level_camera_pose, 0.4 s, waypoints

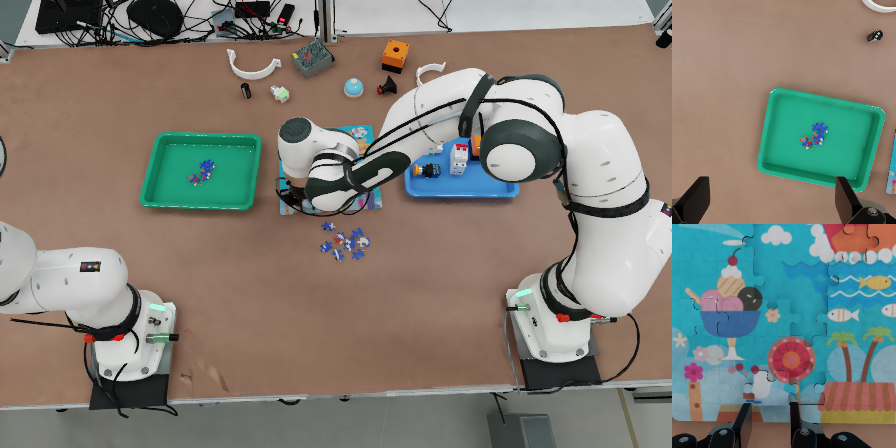R -97 1048 529, 0 100 0, 100 0 9, 31. L -513 570 743, -4 100 0, 99 4 14, 90. Camera 1076, -1 91 41, 100 1 0
R476762382500600500600500509031 L372643436496600500599504514090

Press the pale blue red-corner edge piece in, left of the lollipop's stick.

R476764382500600499600500509006
